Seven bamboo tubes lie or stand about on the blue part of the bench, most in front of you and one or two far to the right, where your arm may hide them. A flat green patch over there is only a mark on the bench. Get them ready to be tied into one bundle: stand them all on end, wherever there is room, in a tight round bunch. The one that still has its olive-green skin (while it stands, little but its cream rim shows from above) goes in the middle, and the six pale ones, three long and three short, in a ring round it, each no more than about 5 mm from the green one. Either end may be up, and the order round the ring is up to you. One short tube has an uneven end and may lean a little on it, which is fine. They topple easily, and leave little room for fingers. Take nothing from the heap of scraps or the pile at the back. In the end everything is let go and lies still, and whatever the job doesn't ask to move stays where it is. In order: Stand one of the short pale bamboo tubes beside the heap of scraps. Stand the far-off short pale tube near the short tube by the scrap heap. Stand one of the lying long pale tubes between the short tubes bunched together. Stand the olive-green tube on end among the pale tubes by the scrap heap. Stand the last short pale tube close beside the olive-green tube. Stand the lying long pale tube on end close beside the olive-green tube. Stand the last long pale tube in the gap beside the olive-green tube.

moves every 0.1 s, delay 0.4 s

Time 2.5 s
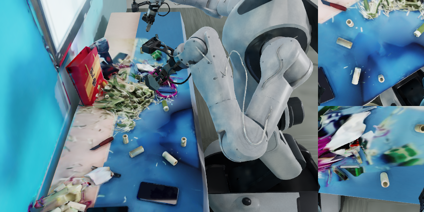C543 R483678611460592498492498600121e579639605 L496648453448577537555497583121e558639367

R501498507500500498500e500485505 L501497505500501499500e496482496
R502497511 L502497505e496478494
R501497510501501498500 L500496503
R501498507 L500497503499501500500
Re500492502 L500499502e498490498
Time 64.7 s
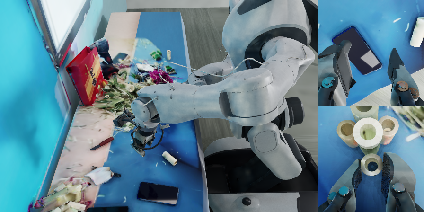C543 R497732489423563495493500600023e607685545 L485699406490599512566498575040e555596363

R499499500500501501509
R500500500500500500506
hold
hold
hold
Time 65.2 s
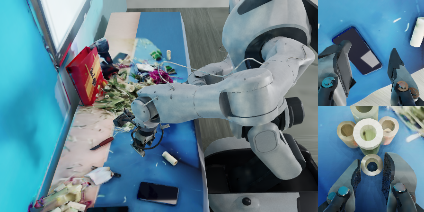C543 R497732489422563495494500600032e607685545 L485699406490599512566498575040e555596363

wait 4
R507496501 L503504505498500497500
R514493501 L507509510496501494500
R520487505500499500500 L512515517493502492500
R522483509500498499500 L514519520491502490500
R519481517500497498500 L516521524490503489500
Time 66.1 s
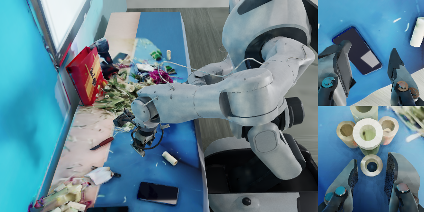C543 R498732490423563495494500600032e608685546 L485700406491599511565498576040e552597366

R516481523501496497500 L515522524490504489500
R511484531501496498500 L516522524490504489500
R509486533501496498500 L516522522490503490500e477519535
R508490536502496497500 L516522522490503490500e479522536
R507491536501496498500 L516523523490503489500
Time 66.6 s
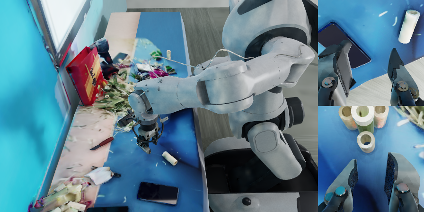C543 R507724495425566492489500599032e614682554 L493709415509599495568497573040e541599378

R506493538501497498500 L515523521490503490500
R505494536502497498500 L513521517491502492500
R503495524 L509514510494501495500
R503497519501498499500 L506509505497501497500
R503498517500498498500 L503506502498500498500
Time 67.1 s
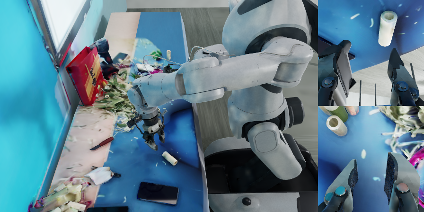C543 R512719511429569486481500598032e618677569 L501719425526594477571497570040e531607395

R501497519501499499500 L503505502e497497515
R501497515 L503504502498500498500e497495515
R502498512501499500500
R501499509
R501499508501499499500
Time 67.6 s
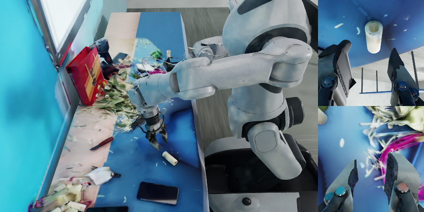C543 R513717521432572484478500597032e620671577 L504725429532590472571497570040e528613404

R501499508
R500498508e504497501 Le499494507
R501499508500499500500 Le499493508
R501499504 L498499499
R500500502
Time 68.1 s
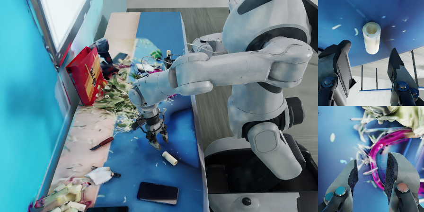C543 R514717526433573484476499597032e621669580 L504725428532590469572498570040e527612408

hold
hold
hold
hold
hold
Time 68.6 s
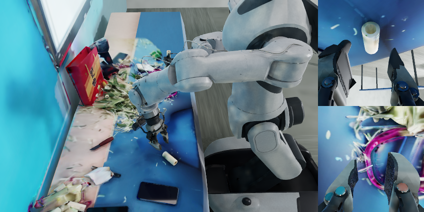C543 R514717528433573483475499597032e623667582 L504725428533589469572498570040e527611409

hold
R501499509500499499500 L502508497
R502499516501498498500 L505516495
R501499528502497498500 L509524491
R502499533501496498500 L509527490
R502499539502497498500 L508522491
R504500540503497497500 L506516493
R503500539502497497505 L502507496
R503500539502497497505 L501503497
R503500540502497497505 L499501499500500500492
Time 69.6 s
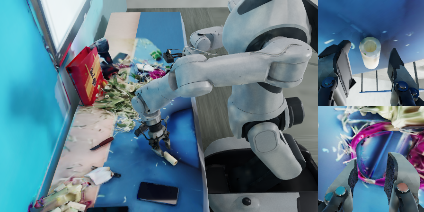C543 R515716540437575479469500595032e624661587 L507735425533589470572497569040e527615409

R503500539502496497500 L499500499500500500492
R502500540503497497500 L500500499500500500484
R502500537503497497500 L500500499500500500484
R502501524502498498500 L500500499500501500484
R502501520501499498500e500499501 L500500499500500500486
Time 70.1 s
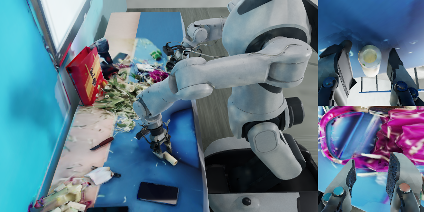C543 R517715558443578476461500592038e627654592 L508736425533590470572497570033e527617409

R502500518e500500500 L500500499500500500492
R500499520501499499500 L500500499500500500492
R501500515 L500500499500500500492
R501501512
R501501509500499499500
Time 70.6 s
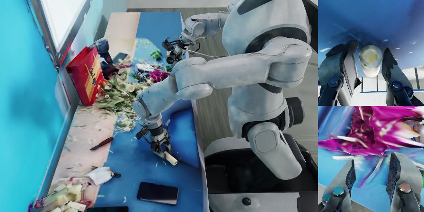C543 R518715570446581476457499590038e626651594 L508736425532590469572497569025e527617409

R501500508
R500499509
R501500508501500499500
R501500508
R501500505
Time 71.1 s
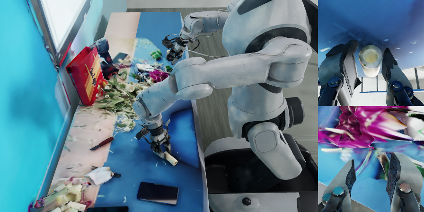C543 R518715575448581475455499590038e626650595 L508736425533590470572497569025e527617409

R500500503
Le499497504
Le499497504
hold
hold
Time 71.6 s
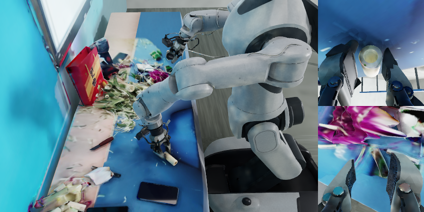C543 R518715578448582476455498589038e626650596 L508736424533589469572497569025e527617409

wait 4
R501500508500498499500 L500494502501500501490
R502500516501497498500 L499488504503500503490
R502499528502498498500 L497484509507500507490
R503499533502497498500 L497483514510500510490
R503500537502497497500 L497484520513501511490
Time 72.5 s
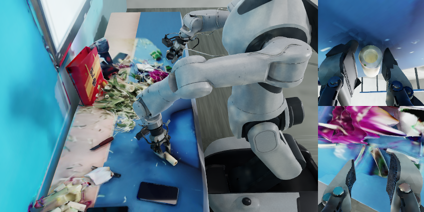C543 R519715579449582474454499589038e625649596 L508736425532590470572497569025e527615408

R502500537502496497500 L497487523514501512490
R502499537502496497505 L497489524514500513490
R501499537502497498505 L497490524514501512490e510495472
R501499537502497498500 L497490524514501512490e510500472
R502500537502497498500 L498491526515500512490
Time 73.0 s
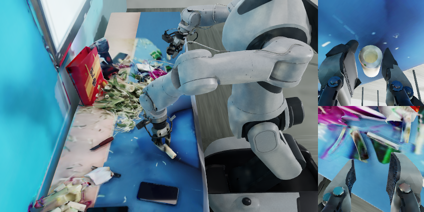C543 R520715594455585474448499585038e622645600 L506729434515598487573498568025e529606399

R501500537502497498500e484480513 L499493525515500512490
R501500537502496498500e481477514 L498493525514501512490
R503503536503496496500 L499494524514501512490
R503505534503497496500 L499494525515500512490
R501506524502497498500 L499495524514500511490
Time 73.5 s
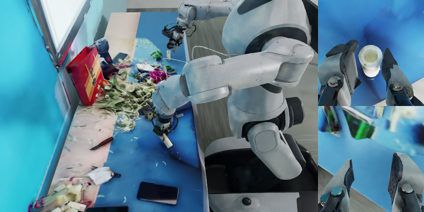C543 R521714612459587473442499582042e615639605 L502724447491599513574498567025e534604388

R504507516502497497500 L499495525514501511490
R504506507501499497500 L498494525514501512490e508523487
R503503503 L499495524514500512490e509526488
L499496525515500511490
L499497525515500511490
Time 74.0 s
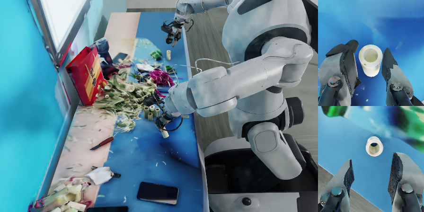C543 R521715626463589473437498578042e606628610 L499720461470588537576498565025e537610381

L497498522513500511490
L498499518511500509490
L498500515509500507490
Re498493501 L498501512507500506490
Re498492501 L498501510506500505490
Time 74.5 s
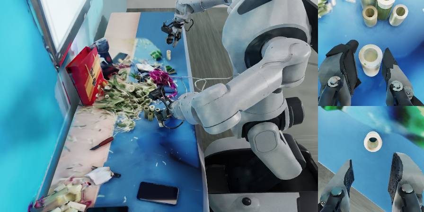C543 R522716627465590473437498578042e604625611 L498717474454569556577499564025e540620378

R501501499 L498500509505500504490
L498500508504500504490
L498500507504500504490e504514501
L498501504503500502490e504511499
L498501503503499502490
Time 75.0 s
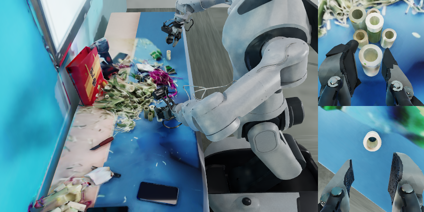C543 R522716627465590474437498578042e604623611 L496716481447554566577498564025e541629380

L496501504503499504490
L498502504503500503490
L499501502
hold
hold
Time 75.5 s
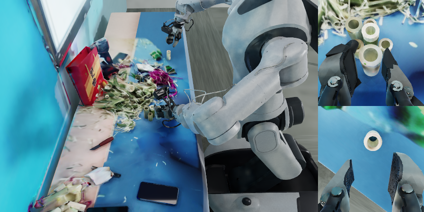C543 R522716627465590474437498578042e603623611 L496716484444546569577499564025e542633381

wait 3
L497504503
L495508505
L496509506
L497508504
L498507503
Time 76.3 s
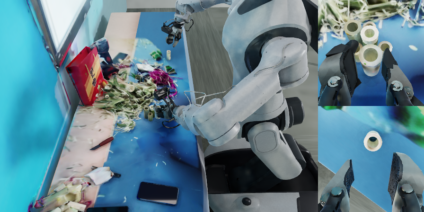C543 R522716627465590474437498578042e603623611 L495716485444545569577499563025e542635382

L498506502
L498506503
L498504502
L499504501
L499504500
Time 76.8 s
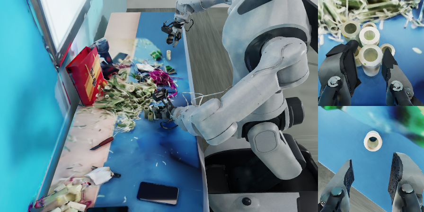C543 R522716627465590474437498578042e603623611 L493720487444545570577499563025e541638385

L500503500
hold
hold
hold
L500501500499500499514
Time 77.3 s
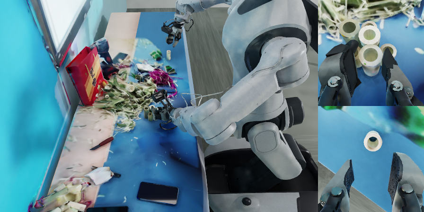C543 R522716627465590474437498578042e603623611 L492722488444544570577499563025e541639386

L501501500499500499509
L501500500500500500506
hold
hold
hold
hold
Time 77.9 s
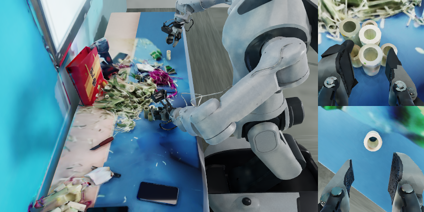C543 R522716627465590474437498578042e603623611 L492722488444545569577499563034e541639386

R498507498 L503495496
R495515496 L506489492
R495523495 L507482486
R495526495 L507477482
R498521496 L504475478
R501516498 L500475476
R501509500 L498477474499500500505
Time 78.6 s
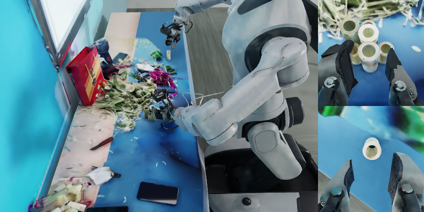C543 R519721625463589473438498578042e600622611 L495718485444545570577499563034e543636382

R502504502 L497478473500500500505e519482473
R502501502501500500492 L496479471500500501507e522485473
R502501502501500500492 L494480470
R501501501500500500484 L494481472
R501500501500500500484 L495485475
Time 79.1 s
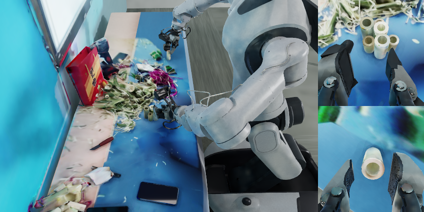C543 R518727623465590473437498578042e593620612 L496707474445545570578499563038e548626371

R501500502500500500484 L496489480
R502501502500500499486 L497492484
R502501502500501499492 L498494486
R502501501500500499492 L498495488
R502501501500500500492 L498496490
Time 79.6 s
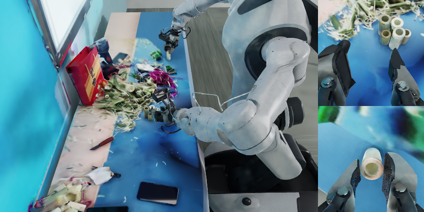C543 R518727623464589473437498577026e592620612 L494699461444545570578499563041e557619361

R502501502 L498496492
R502501502 L499497494
R503501502 L499498494e508501495
R503501502 L499499493e509502495
R502501502 L498499492
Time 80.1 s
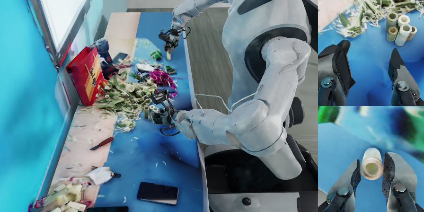C543 R517727623464589473437498577026e592620612 L493696456444545569577499563041e561616358

R502501502 L499500495
R502501502 L499500497
R502501501
R502501502
R502501502
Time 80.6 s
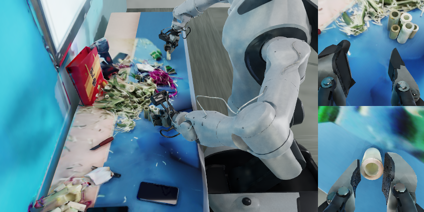C543 R518727623464589473437498578026e593620612 L493696453444545570578499563041e564616356

R502501501
R502501502
R502501502
R502501502
R502501502
R502501502
R502501502
R502501502
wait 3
R501493498
R500486496
R494478486499499501490
R492474479499497502490
R490475472499497503490
R491479469499497502490
R491483466499497502490
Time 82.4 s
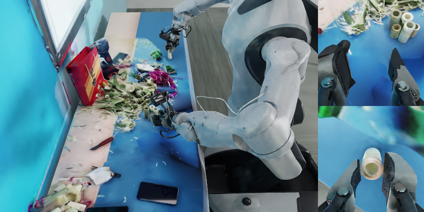C543 R519724623466591474437499577026e596621612 L493696453444545569578499563041e564616356

R491484465499497502490
R492486464499496501490
R491486465499496501490
R492487465499497501490
R492488464500496501490
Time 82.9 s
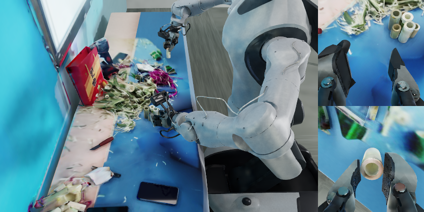C543 R516715608467590472433498574026e603623611 L493696453444545569578499563041e564616356

R492489463500496501490
R492490463499496501490
R492491463499496501490
R492491463500496501490
R493492462500495501490
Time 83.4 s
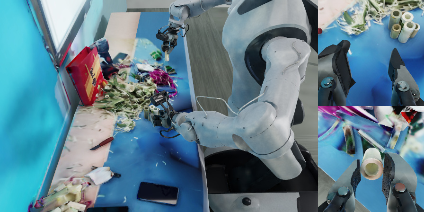C543 R514710593468590470429498571026e603623611 L493696453444545569578499563041e564616356

R494493462500495500490
R494493463500496500490
R494494462499496500490
R494495462499495500490
R494495462500495500490
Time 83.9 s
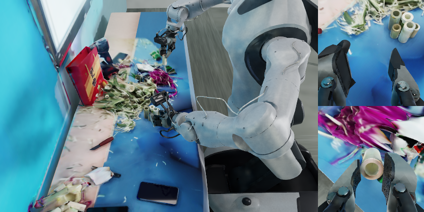C543 R510706574469590468425498566026e598621612 L493696453444545569578499563041e564616356

R494496462500495501490
R495497462500495501490
R495498462500496500490
R495498461499496500490
R495499461499495500490
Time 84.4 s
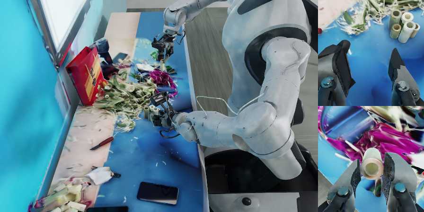C543 R506704557470589466421498562026e587617611 L493696453444545569578499563041e564616356

R495500462500495500490
R495500462500495500490
R495500461500495500490
R495502462500495500490e464489482
R494503462500496500490e464490480
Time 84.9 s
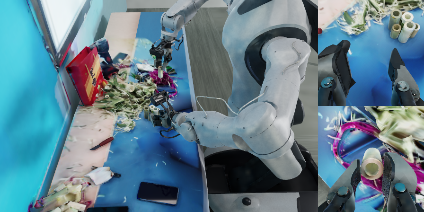C543 R504704540472589464418498558026e573612607 L493696453444545569578499563041e564616356

R494506464500496500490
R494507464500496500490
R494510465500496500490
R495512464500495500490
R496515468500496500490
